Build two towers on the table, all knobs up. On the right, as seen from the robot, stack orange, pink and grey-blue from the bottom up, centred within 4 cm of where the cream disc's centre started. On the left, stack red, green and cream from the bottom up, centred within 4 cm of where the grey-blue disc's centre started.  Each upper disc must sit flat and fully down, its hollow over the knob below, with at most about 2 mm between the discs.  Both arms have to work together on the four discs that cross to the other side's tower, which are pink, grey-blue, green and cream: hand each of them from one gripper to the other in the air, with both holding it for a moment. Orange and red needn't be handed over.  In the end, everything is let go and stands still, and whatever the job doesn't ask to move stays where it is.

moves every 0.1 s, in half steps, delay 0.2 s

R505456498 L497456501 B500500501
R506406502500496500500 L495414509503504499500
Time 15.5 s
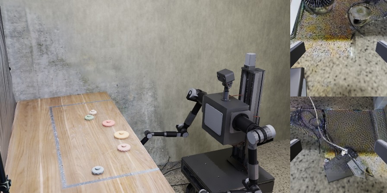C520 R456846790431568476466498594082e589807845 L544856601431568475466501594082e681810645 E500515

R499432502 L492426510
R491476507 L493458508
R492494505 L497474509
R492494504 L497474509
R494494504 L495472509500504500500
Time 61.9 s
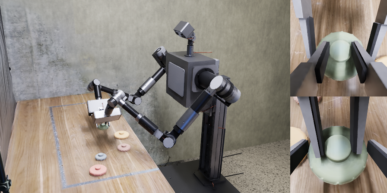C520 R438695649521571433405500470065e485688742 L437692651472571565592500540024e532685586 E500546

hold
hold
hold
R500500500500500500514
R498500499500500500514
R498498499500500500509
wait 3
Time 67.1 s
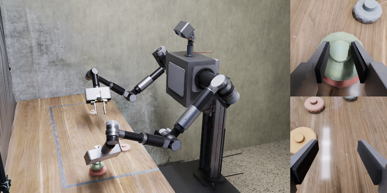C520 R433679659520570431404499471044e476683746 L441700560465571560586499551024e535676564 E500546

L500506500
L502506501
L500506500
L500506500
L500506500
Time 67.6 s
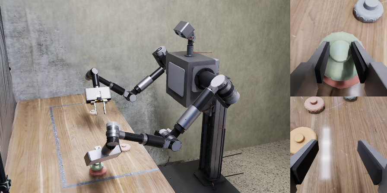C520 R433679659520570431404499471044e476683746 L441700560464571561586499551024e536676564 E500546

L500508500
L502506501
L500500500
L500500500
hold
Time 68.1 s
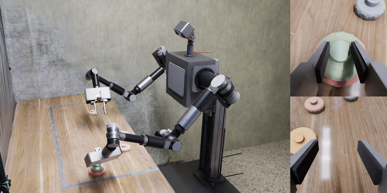C520 R434679659521570432404499471044e476683745 L441702559464571561586500551024e536677564 E500546

hold
L500496500500500500514
L500492500500500500514
L500494500500500500508
hold
L500478500
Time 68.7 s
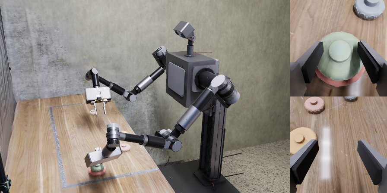C520 R434679659521570432404499471044e476683745 L442702559464571561586499551039e536676564 E500546

L500456500
L498438499499500502531
L498430499499500502531
L498456499500500500509
L498486499
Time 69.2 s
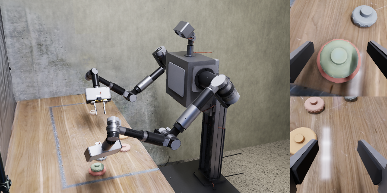C520 R434679659521570432404499471044e476684746 L442691559465571560586499551070e534674563 E500546

hold
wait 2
R479510533501502498500e494504515
R429542619501506498500e486520557
R382574723501512498500e478536607
R372588800501516496500e476542645
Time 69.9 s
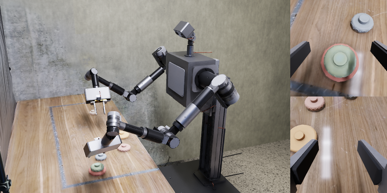C520 R428683669521570432404500471044e475685751 L442689559464571560586500551070e533671563 E500546

R428552691501512498500e487524593
R450542688500510500500e494520592
R460544734499508502500e498520612
R470532693499512502500e500514594
R491512578501506503500e503506537
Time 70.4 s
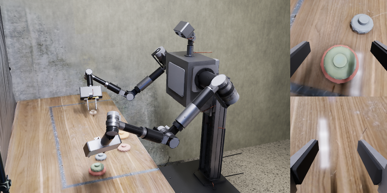C520 R407699731514570430402501481044e472692775 L442688559464571561586500551070e533671563 E500546

R499502515
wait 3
R499502497
R499504496
R499504496
R499504496
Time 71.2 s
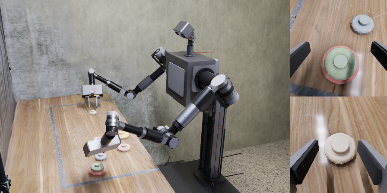C520 R406702741512571430401500483044e473694785 L441688560464571561586500551070e533671563 E500546

R499504496
R500506494
R500506494
R499504496
R499504496
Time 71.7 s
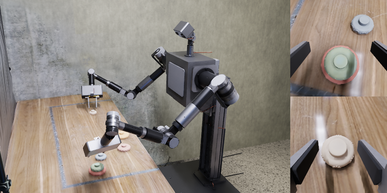C520 R406702740511571430401499484044e473694784 L441688560464571561586500551070e533671563 E500546

R499504496
R501506496
R501506498
R501506498
R501506496
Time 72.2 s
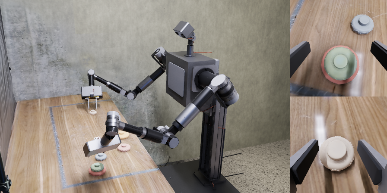C520 R406704739511571430401499483044e474695784 L441688560464571561586500551070e533671563 E500546

R501506496
R501504498
R501500498
hold
hold
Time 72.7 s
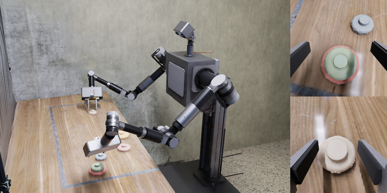C520 R406705738511571430401499483044e474695784 L441688560464571561586500551070e533671563 E500546

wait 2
R500502500
R500506500
R502508501
R502508501
R502504501499500497460
R500500500498500499460
R500500500500500500477
R500500500500500500477
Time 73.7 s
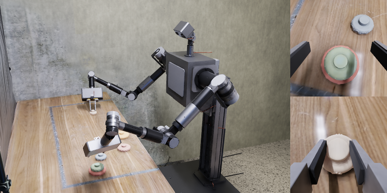C520 R406707738512570430401500483024e474695784 L441688560464571561586500551070e533671563 E500546

R500500500500500500477
R500482500
R500466500
R498442499
R498420499
R496448499
R496484501
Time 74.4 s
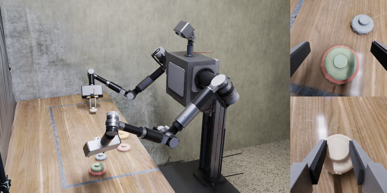C520 R407697738513571430401501483024e472693783 L441688560464571561586500551070e533671563 E500546

R499500502
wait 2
R504504459e503500480
R519510354501494496490e514500431
R552512234502488494490e528496376
R597502161501484498490e546488342
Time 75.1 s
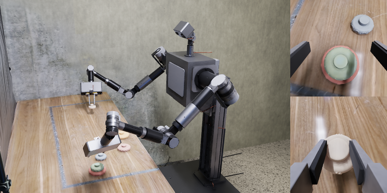C520 R407696726513571431402502483024e472691775 L441688560465571561586500551070e533671563 E500546

R573494290500488500490e533490403
R592482304499488502490e536484411
R619474269499492504490e549480397
R616476315499488504490e543482416
R549488429499494502490e519490466
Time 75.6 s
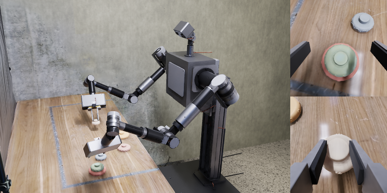C520 R432694658520570432404501473024e480689750 L441689559465572560586500551070e533671563 E500546

R509496486
hold
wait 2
L491508535499502497500e496510518
L473528626494506493500e488532562
L460540741492512493500e483558615
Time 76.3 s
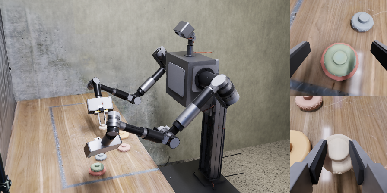C520 R438692648521570432405500470024e484687741 L441689561465572560586499551070e533674567 E500546

L469528827497516497500e486566655
L488510711500512500500e493540600
L507486707504512506500e500530598
L518462745508508507500e506532617
L525460705508510507500e505520598
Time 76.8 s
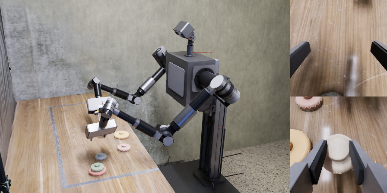C520 R437692649521571432404500471024e484687741 L434694621471574560590499544070e530684591 E500546

L513480581505504504500e503506539
L503496516
hold
hold
hold
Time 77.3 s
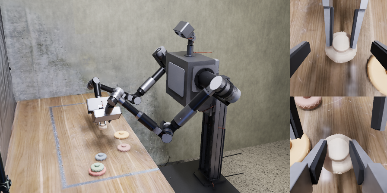C520 R437692649521571432404500471024e484687741 L437688648472571565592500540070e531687604 E500546

L499506504
L498510510
L498510510e504502461
L499510508e503500446
L502514501
L499508502
L499508504e500494464
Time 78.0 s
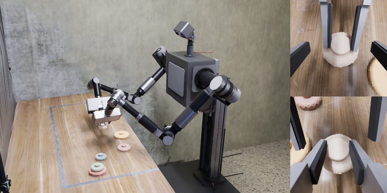C520 R437692649521571432404500471024e484687741 L437691649472571565592500540070e532688598 E500546

L499508504e500492453
L499512497
L499506502
L499504502e499492474
L499504502e499490468
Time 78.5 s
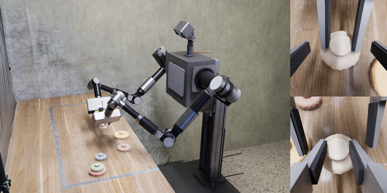C520 R437692649521571432404500471024e484687741 L436693650472570565592500540070e533688592 E500546

L499508497
L499506502
L499504502
L499506502e499492478
L499504502e499490474
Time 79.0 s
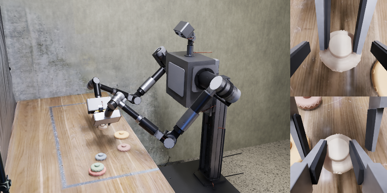C520 R437692649521571432404500471024e484687741 L436695651472570565591500540070e533687588 E500546

L499506497
L500504500
L499504502
L500502500500502500460
L500500500500502500460e498494489
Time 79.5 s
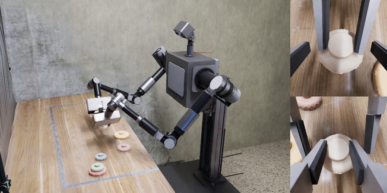C520 R437692649521571432404500471024e484687741 L436696651472570565591500540070e533687585 E500546

L500498500500500500460e498494489
L501500498498500499460
L500500500500500500460
L499498502500500500460
hold
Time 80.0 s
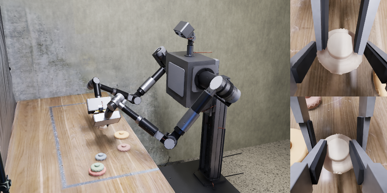C520 R437692649521571432404500471024e484687741 L436696651472570565592499540051e533686584 E500546

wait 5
R500498500500500500514
R502498501500500500505
hold
hold
hold
hold
